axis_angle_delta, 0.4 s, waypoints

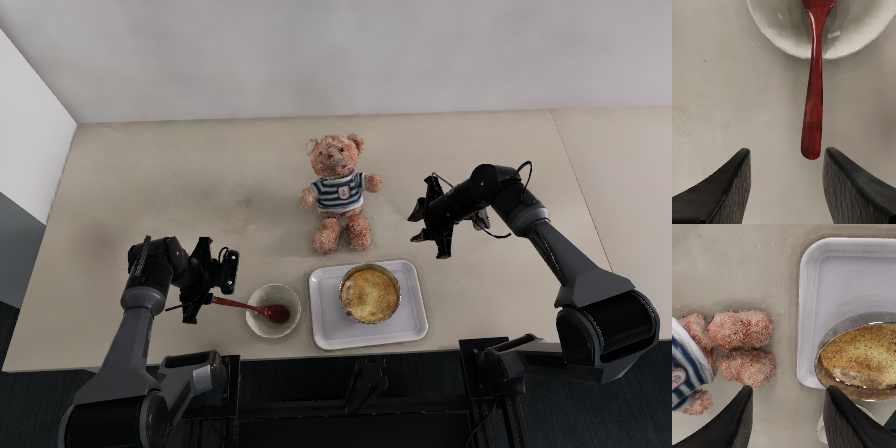R 255 -141 196, 10 39 -91, -99 -2 -12, 37. L 166 281 138, 12 -11 -99, -98 12 -13, 38. Camera -120 47 945, 46 -3 -89, -4 -100 1

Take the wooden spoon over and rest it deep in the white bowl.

right position: 0.0 0.0 0.0; gripper: 3.8
left position: 1.2 0.0 3.6; rotation: 0.26 -0.96 0.11 9.5; gripper: 4.0
